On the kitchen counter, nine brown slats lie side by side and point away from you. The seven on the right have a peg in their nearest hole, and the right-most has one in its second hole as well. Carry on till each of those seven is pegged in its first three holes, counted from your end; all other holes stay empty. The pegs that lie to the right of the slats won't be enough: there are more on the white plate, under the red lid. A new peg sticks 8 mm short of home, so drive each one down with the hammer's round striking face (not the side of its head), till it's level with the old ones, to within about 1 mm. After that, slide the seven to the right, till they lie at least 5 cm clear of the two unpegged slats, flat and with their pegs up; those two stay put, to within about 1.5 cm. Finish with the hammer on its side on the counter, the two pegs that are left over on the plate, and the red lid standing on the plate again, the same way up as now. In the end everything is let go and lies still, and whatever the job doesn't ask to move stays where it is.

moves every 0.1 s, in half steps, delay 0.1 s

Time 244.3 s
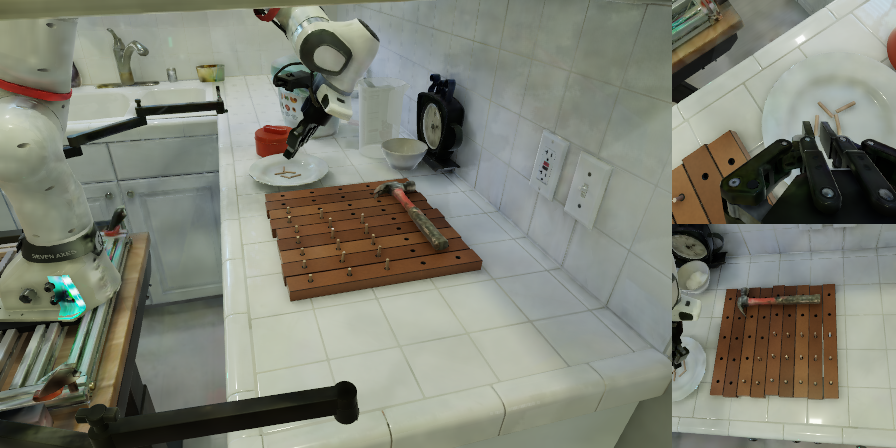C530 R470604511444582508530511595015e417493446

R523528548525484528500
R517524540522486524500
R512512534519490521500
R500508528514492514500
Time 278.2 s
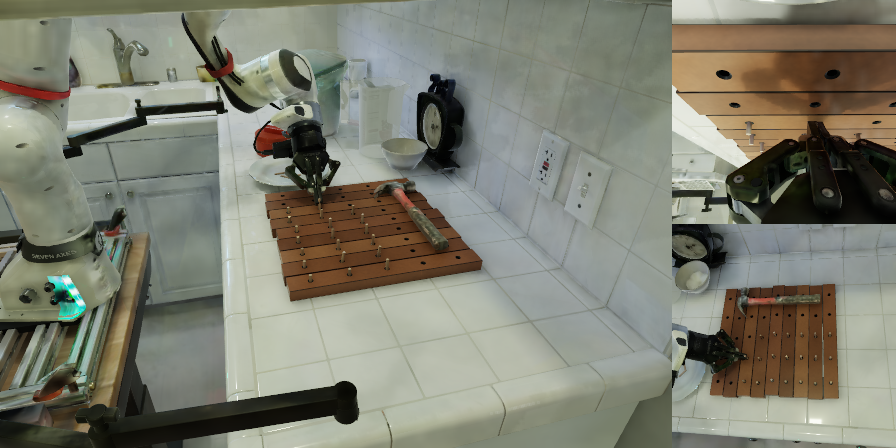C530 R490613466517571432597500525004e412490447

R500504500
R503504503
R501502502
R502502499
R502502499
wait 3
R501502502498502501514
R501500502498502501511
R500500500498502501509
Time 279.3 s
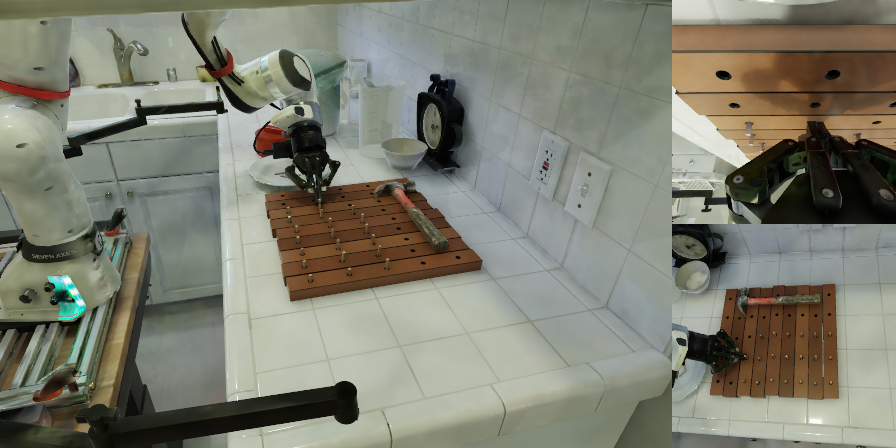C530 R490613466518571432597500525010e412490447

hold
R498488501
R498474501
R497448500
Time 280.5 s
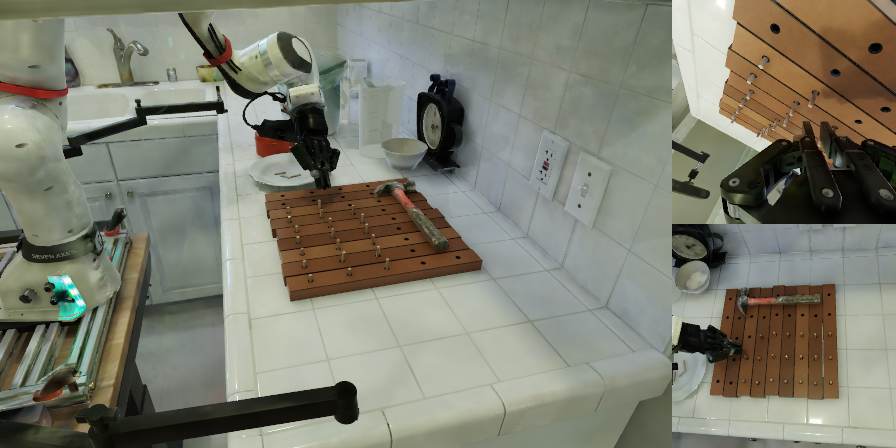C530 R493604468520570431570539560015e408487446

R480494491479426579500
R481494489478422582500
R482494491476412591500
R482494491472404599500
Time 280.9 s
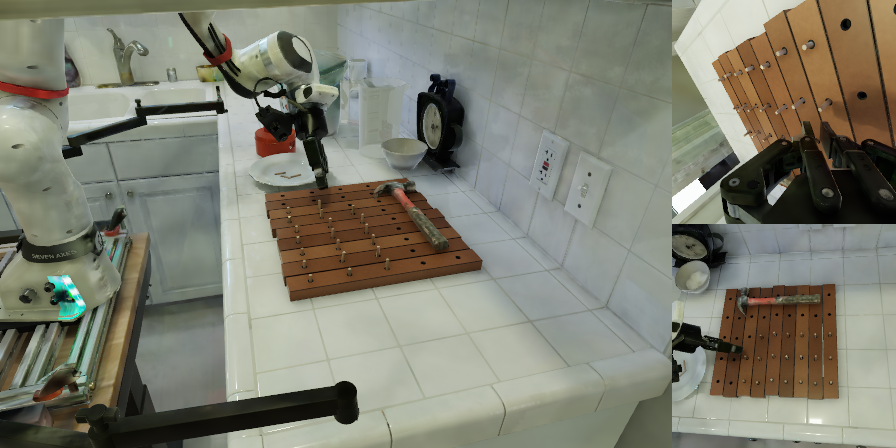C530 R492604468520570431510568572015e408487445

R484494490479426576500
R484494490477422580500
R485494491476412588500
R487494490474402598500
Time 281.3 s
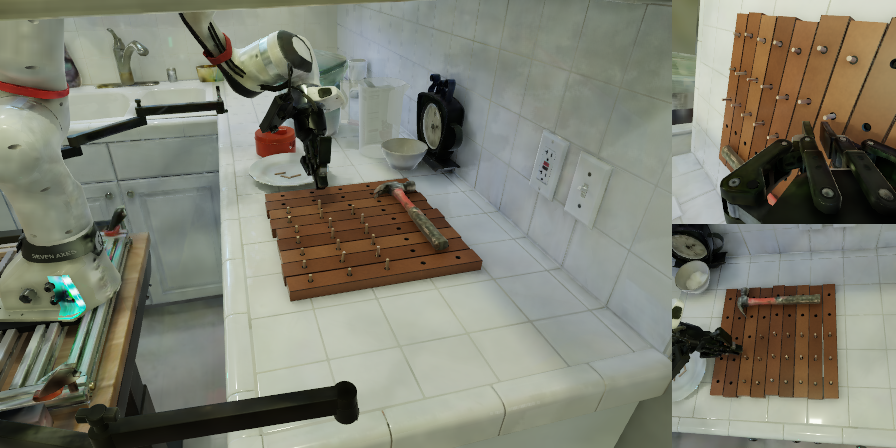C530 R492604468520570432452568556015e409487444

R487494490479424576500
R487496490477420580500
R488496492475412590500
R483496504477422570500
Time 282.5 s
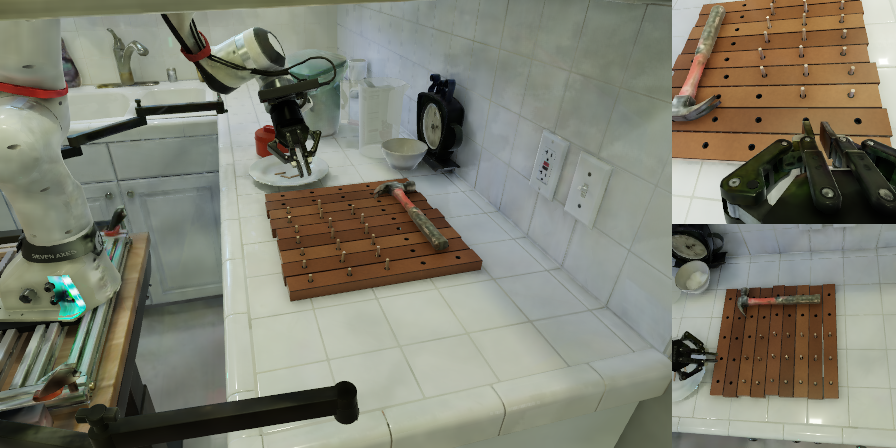C530 R481603483535569437408514465015e404485446

R468488536497464503500
R462490546495462504500
R459490554495456504500
R467490542495464504500
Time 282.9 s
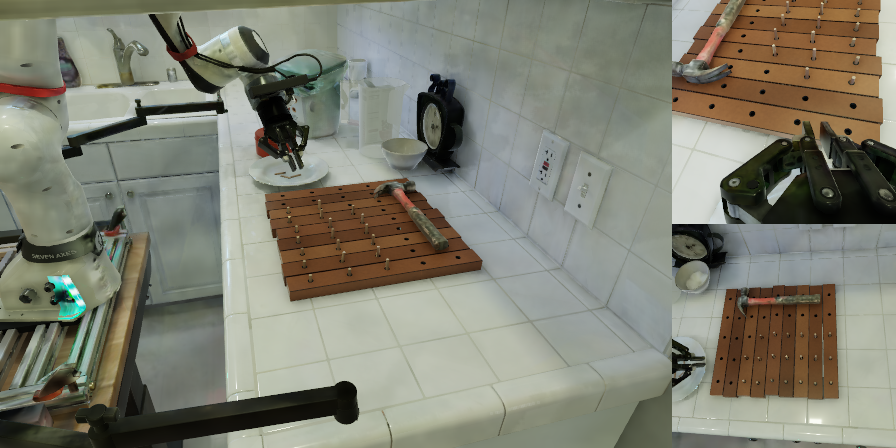C530 R476603491544569443415511449015e401484447

R462490548495462504500
R459490554495458504500
R467490542497464503500
R462490548495460504500
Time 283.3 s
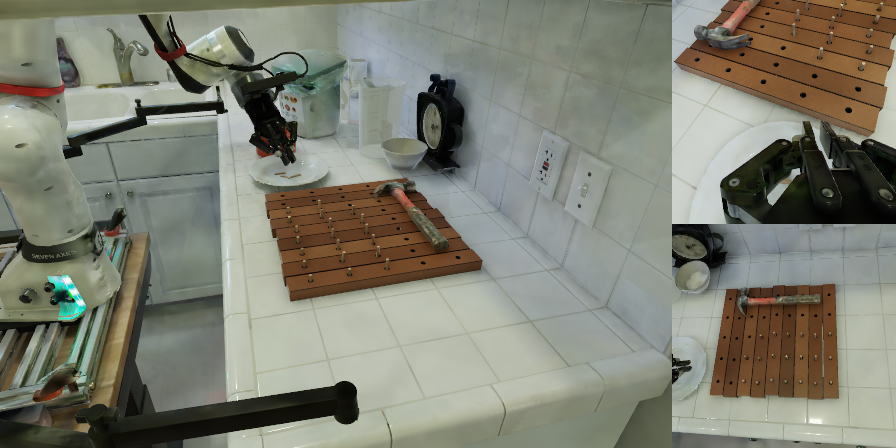C530 R470603500551569449425508435015e398484448

R459490554495456504500
R467490542495464504500
R467506539495462504500
R470520537495458504500
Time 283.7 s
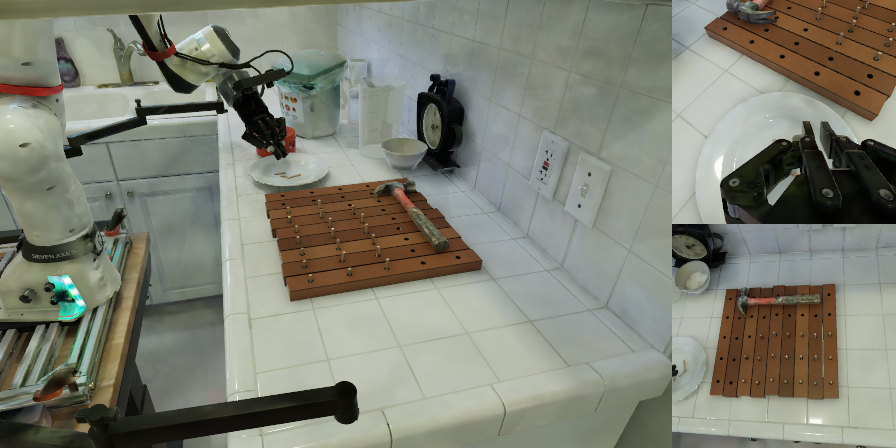C530 R465603509558570457437504422015e396483449

R477520526498466504500
R479530519497470505500
R484534515497472505500
R489532512497478503500
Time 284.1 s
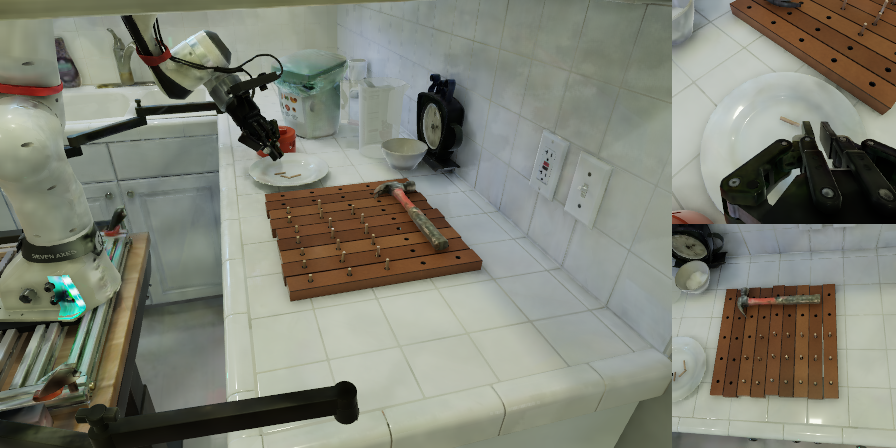C530 R462606514562570466450502414015e395483449

R495534504500484503500
R502532499500490503500
R505528496501494502500
R508528494
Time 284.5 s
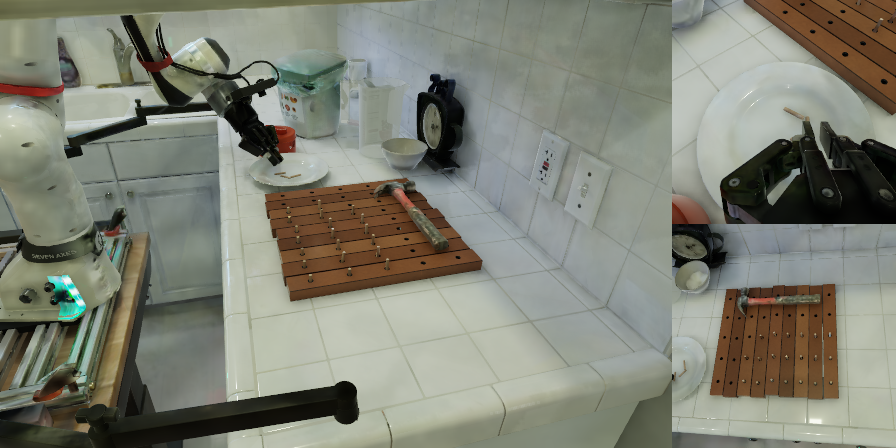C530 R462610515564570469456500410015e397484450

R506526495
R507524497
R506524498
R506522498
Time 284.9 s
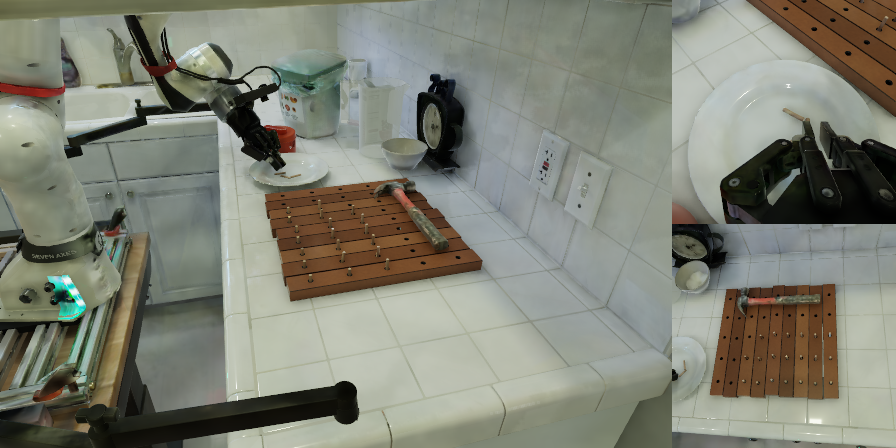C530 R463613513564570468457499410015e399485451

R503518500
R501514502
R500510503
R501508504
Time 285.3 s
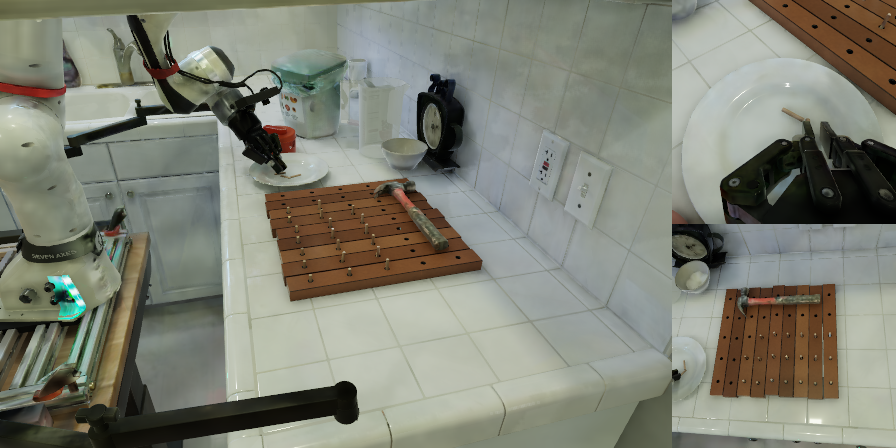C530 R464615513564570468457499410015e400486451

R500506503
R499504498
R497502497
R497502497
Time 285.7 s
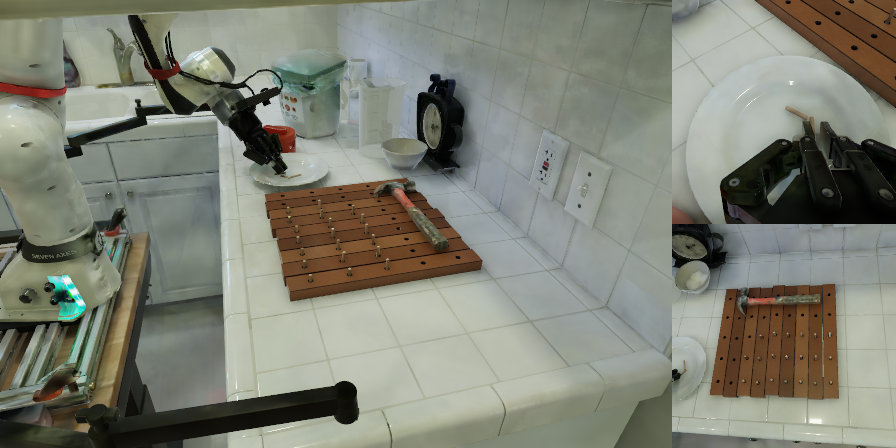C530 R464615514564570470457501410015e401486451

hold
hold
hold
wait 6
R505502496
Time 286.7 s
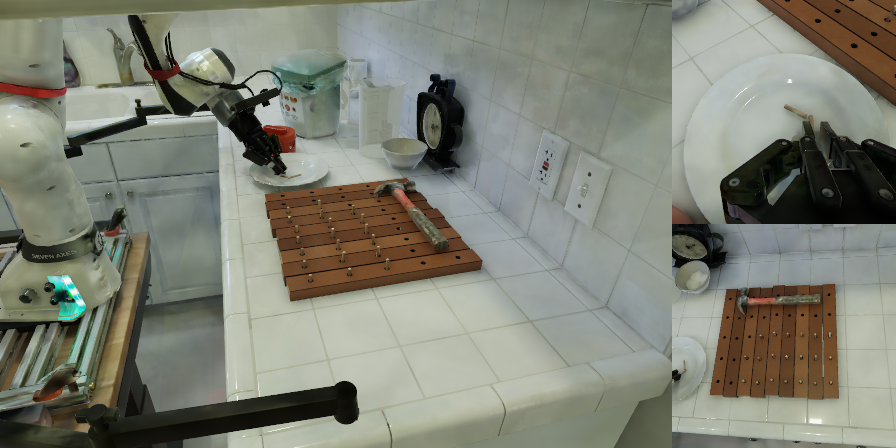C530 R464616514564571470457501410015e401486451

R506506495
R508510494
R506514495
R507518497
R506518498
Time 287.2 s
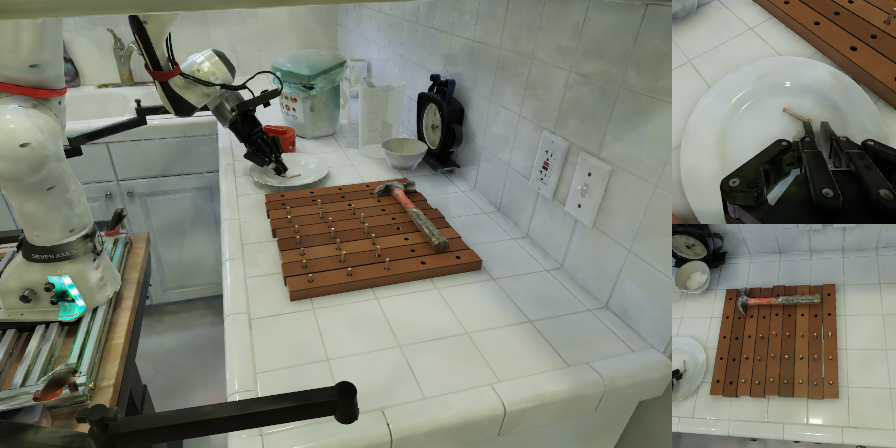C530 R465616513565570470457501410015e401486451

R504518499
R506516501
R504512502
R504510502
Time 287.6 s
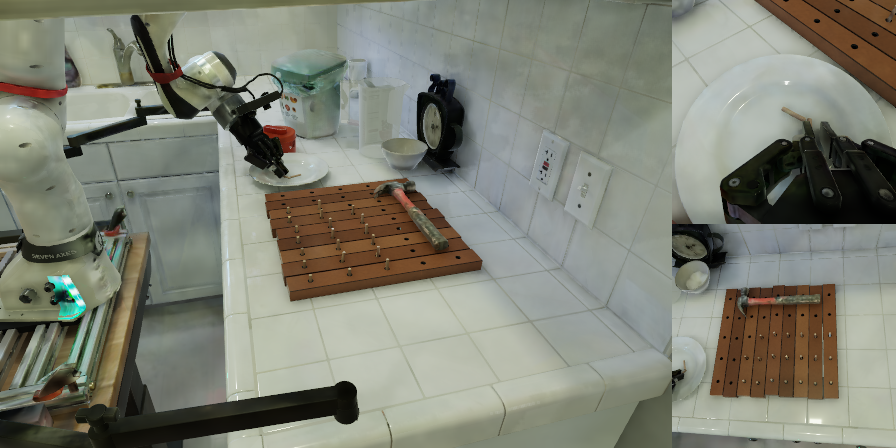C530 R465617512565570470457501410015e402486451

R504508502
R504508502
R503508503
R501506504
R502504506
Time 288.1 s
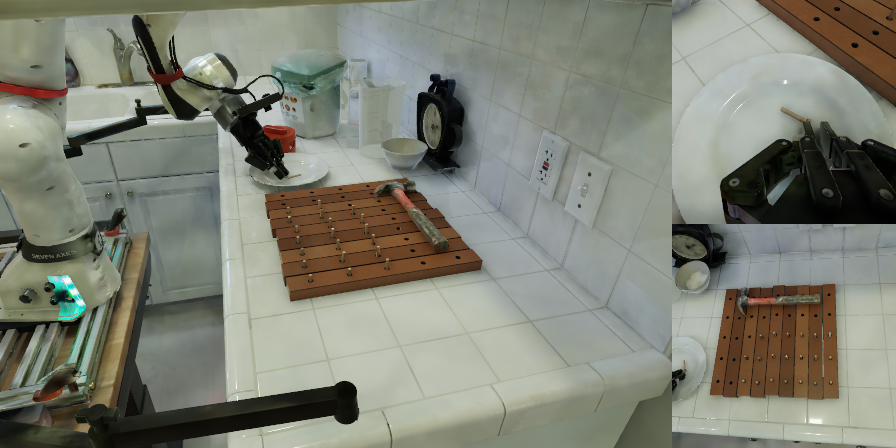C530 R465618512565570470457501410015e403487451

R499502506
R499502506
R498504504
R500504503
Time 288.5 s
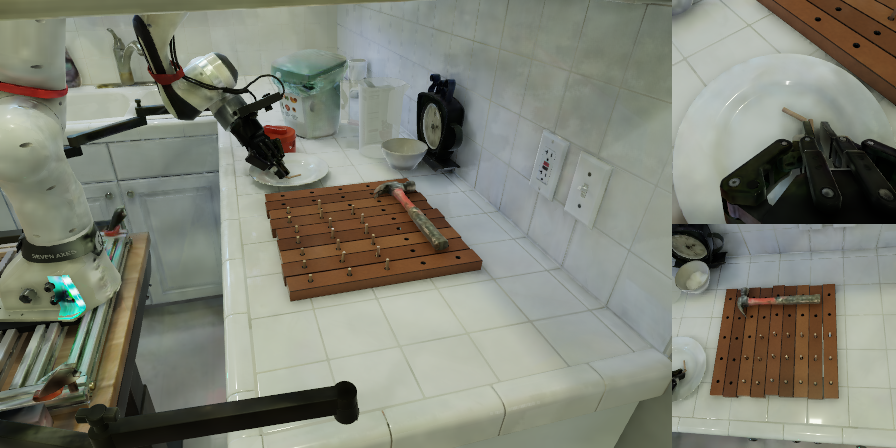C530 R466618512565570470457501410015e403487451

hold
hold
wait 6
R497502500498500501485
R497502500498500501485
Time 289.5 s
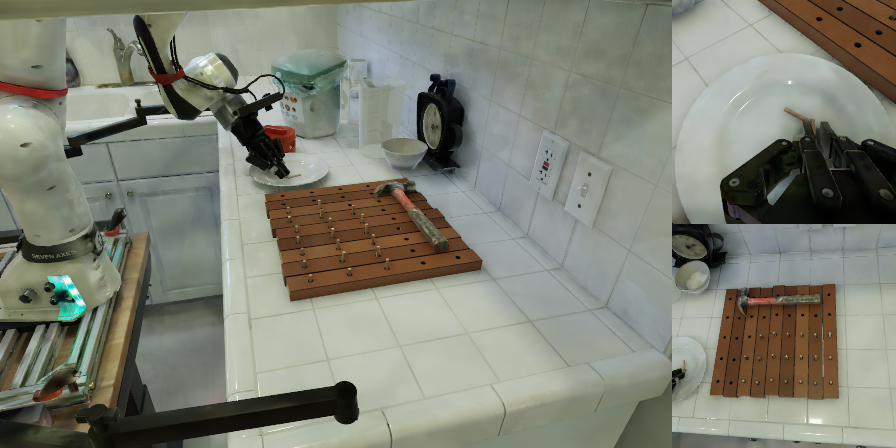C530 R466618512565570470457501410013e403487452

R497502500498500501489
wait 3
R497490500
R499478498
R502450493508504507497
R508422488514508512497
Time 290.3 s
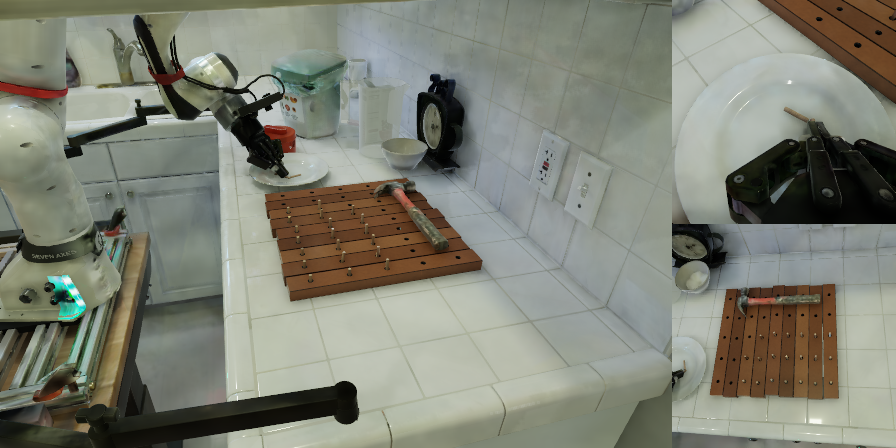C530 R466618512565570470457501410004e403487452

R520396474525514518497
R533376458532518521497
R539394443535520521497
R537420432536520520497
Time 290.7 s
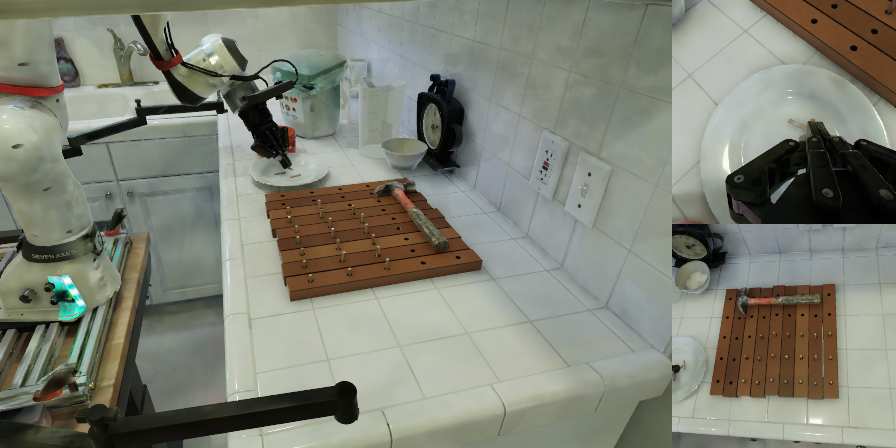C530 R469610512552581475448508415004e397483446

R531448427538520521497
R526464427538520521497
R526468430539520523497
R529468433539520520497
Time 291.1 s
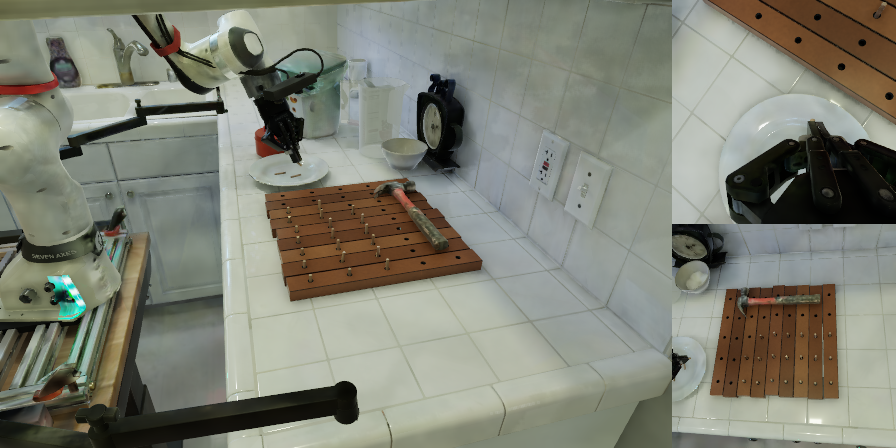C530 R476605505538592487436516425004e390479439

R530466435539520520497
R531466437539520520497
R530466438539520520497
R531466439539520520497
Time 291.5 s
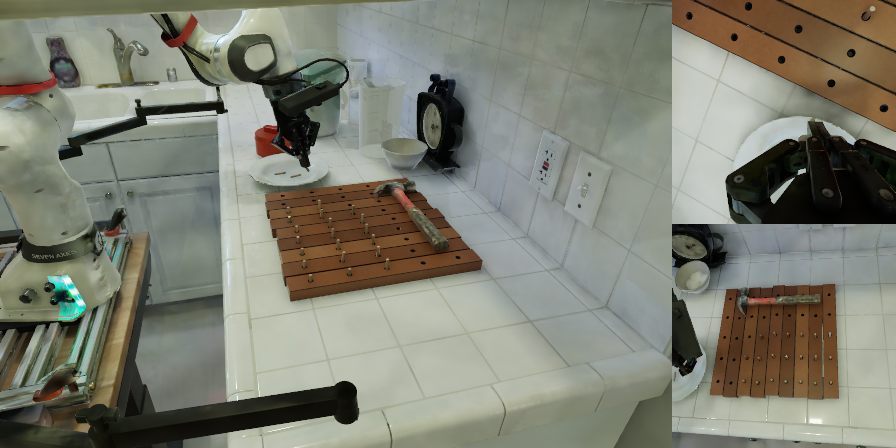C530 R481604497522597503424519438004e389478436

R532468441541520519497
R533468445541520519497
R533466448541520519497
R534468452540518521497
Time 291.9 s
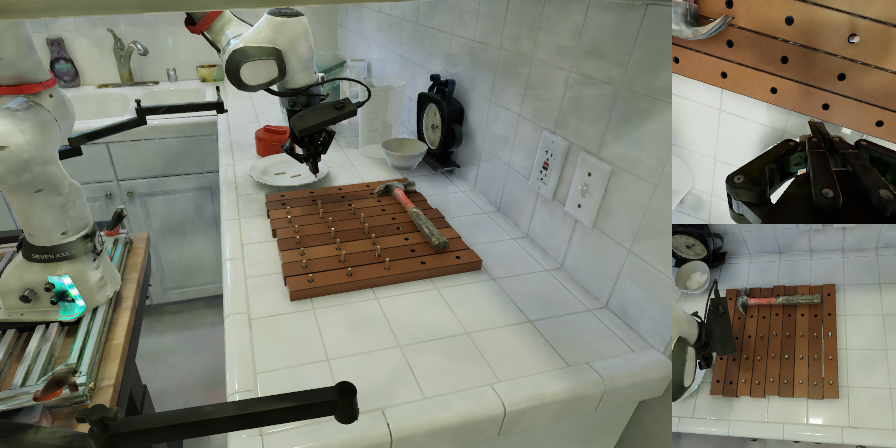C530 R487604487512597520414520454004e390478434

R537468457542518523497
R540470460544518523497
R544472462546518525497
R545474464547518524497
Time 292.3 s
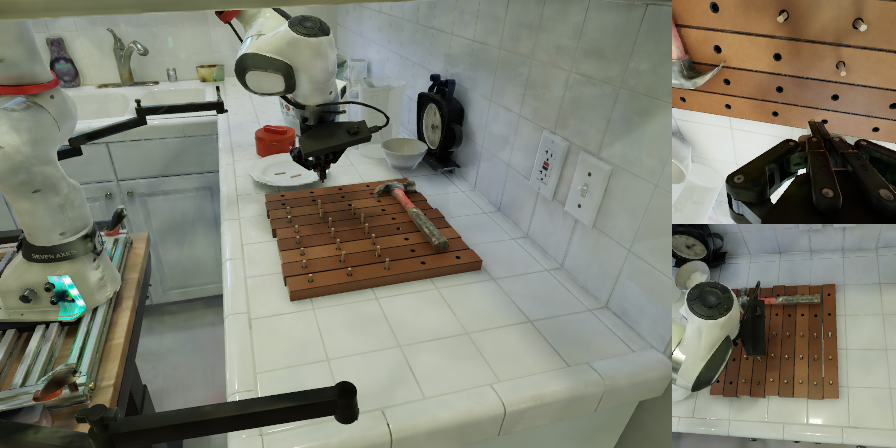C530 R492603479503593537406516470004e394479431

R546472465547518524497
R548472467549518522497
R543482473545516518497
R539490481538514513497
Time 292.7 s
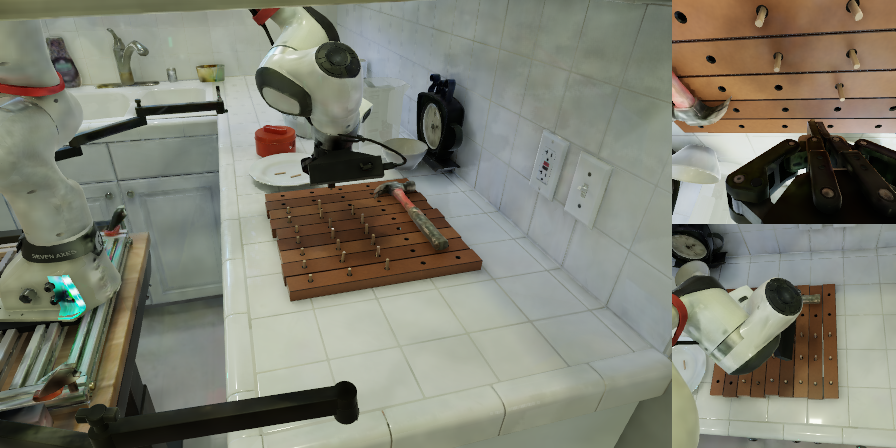C530 R497604471496583555401506485004e403482428

R531490493531508506497
R524490504525504503497
R518486509520500499497
R516482510517500496497
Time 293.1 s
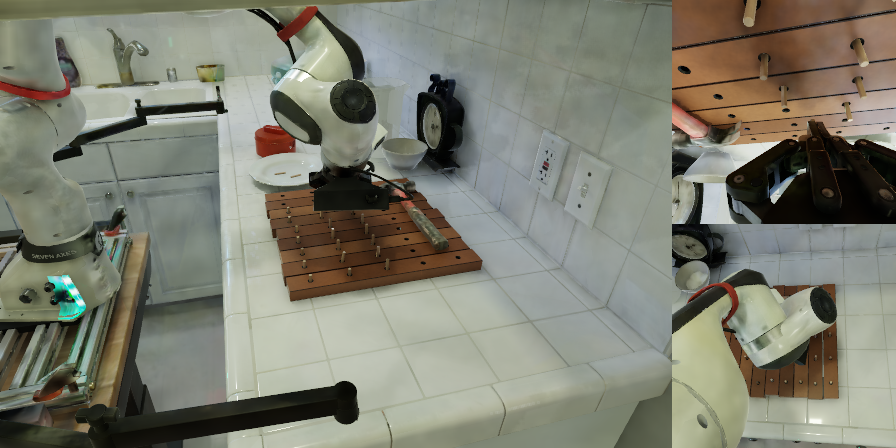C530 R500608467494576564400499492004e410485425

R515480509516500495497
R512476508516500495497
R512476508513498494497
R512476508512498493497
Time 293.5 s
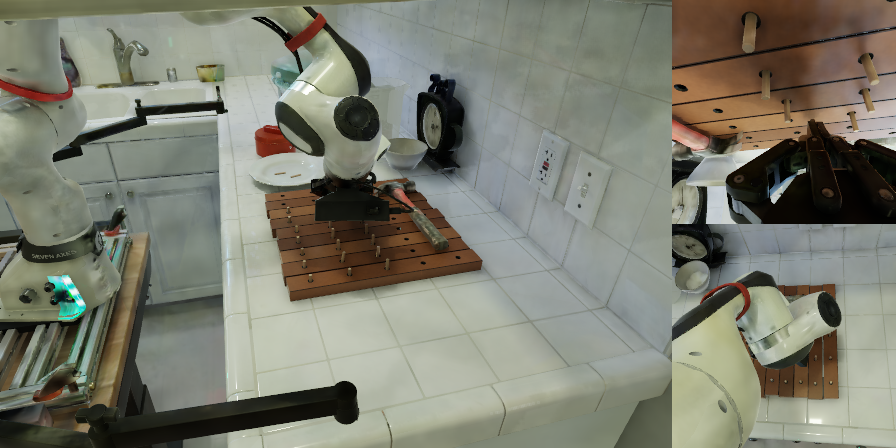C530 R501612467494574567400497494004e414487425

R510474510511498491497
R510472510511498491497
R509472508509496492497
R509472508509496492497
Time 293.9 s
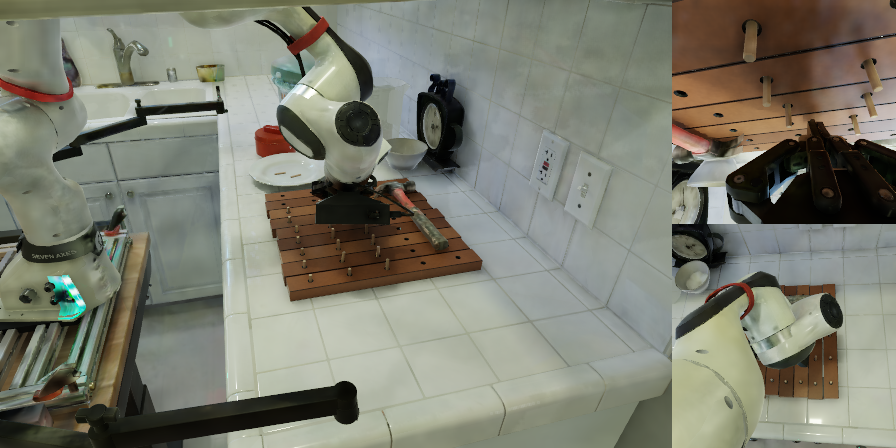C530 R501612467494573567400497494004e415488424

R509472508509496492497
R508472509508496491497
R508472509508498491497
R506472508509498492497
R504474505506498495497
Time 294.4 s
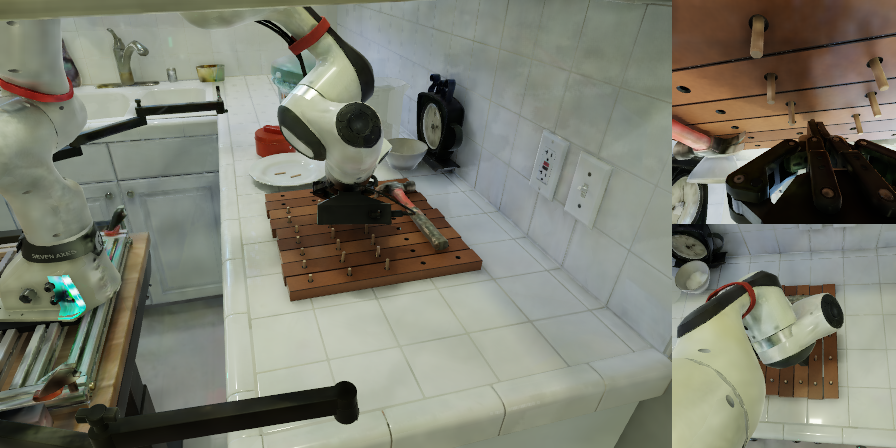C530 R502612467494572569400499493004e415488424

R500480503
R497484503
R495490504
R494494502
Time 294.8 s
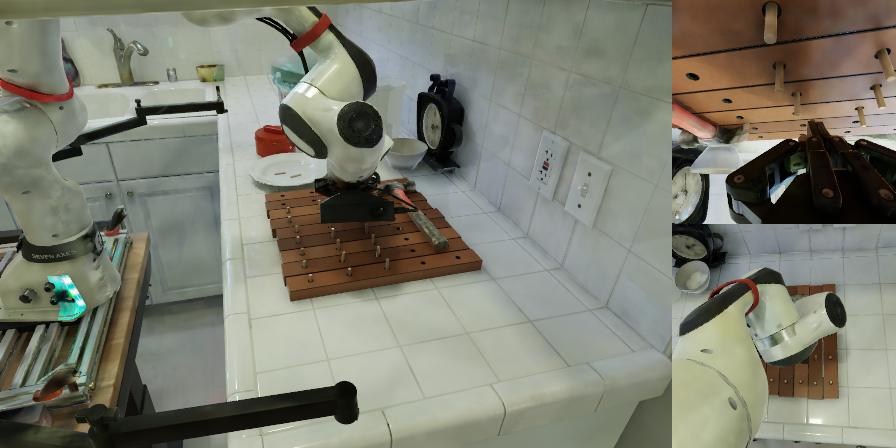C530 R503610467495571570400501492004e415488424

R493496501
R493500498
R493502498
R493502498
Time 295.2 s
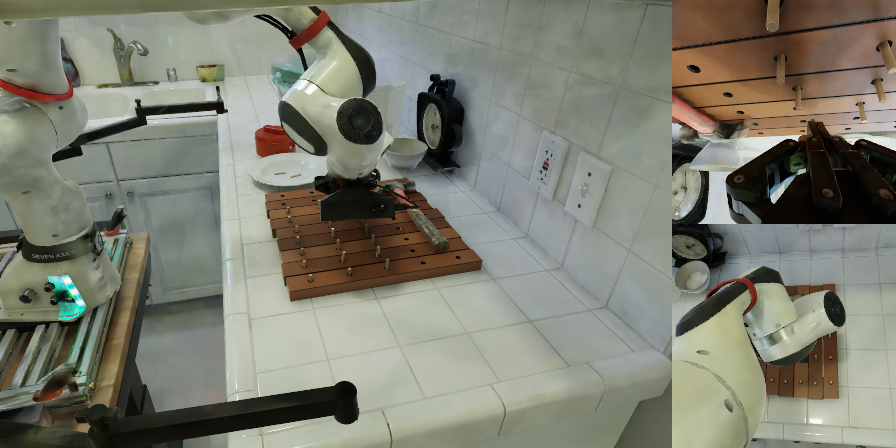C530 R503609468495571570400501492004e414488424

R496502498
hold
hold
hold
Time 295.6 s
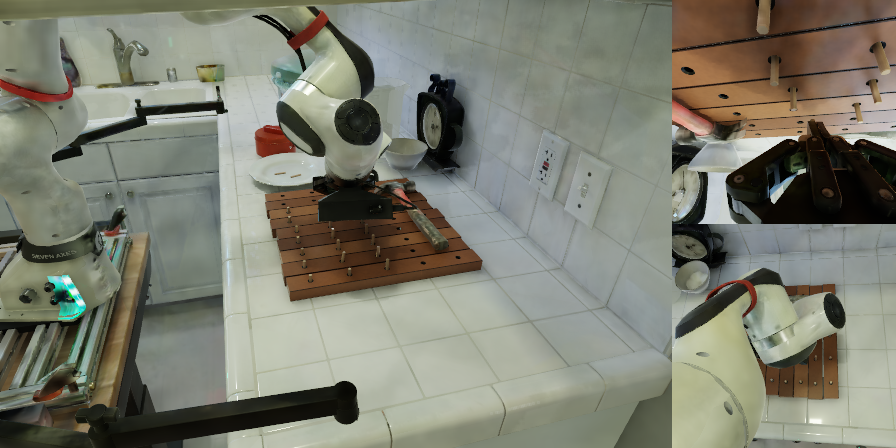C530 R502609468495571570400501492004e414487424

hold
R508506501
R515512503
R515512503
R519516505
R525518506
R529522507
R533524509
R536526510
R533526509
R532524508
R529522507
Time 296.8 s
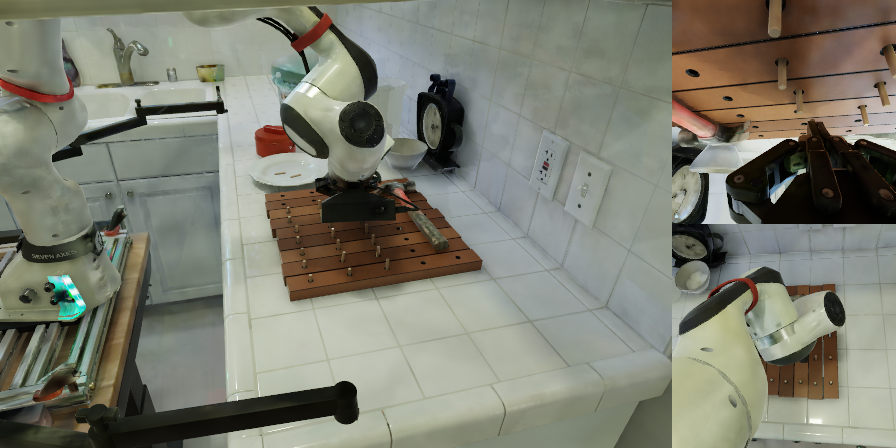C530 R503610468494571571400501491004e415488424

R526520507
R525518506
R525516506
R522516505
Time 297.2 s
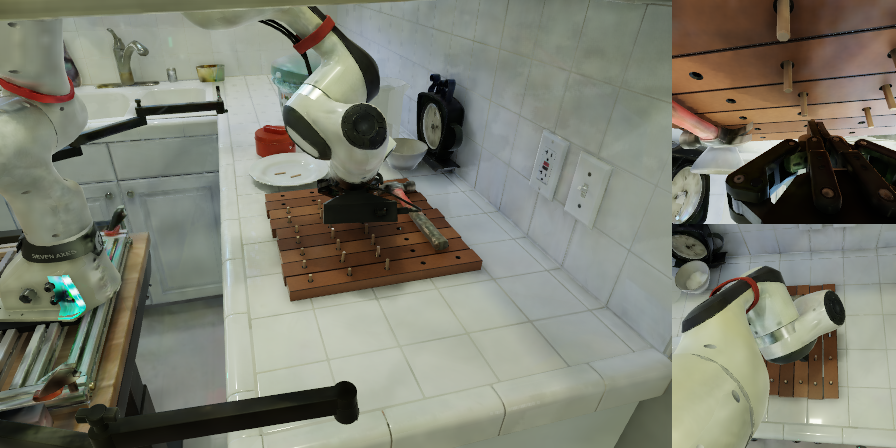C530 R505611468495571571400501491004e416489424

R515512506
R508508504
R503502500
hold
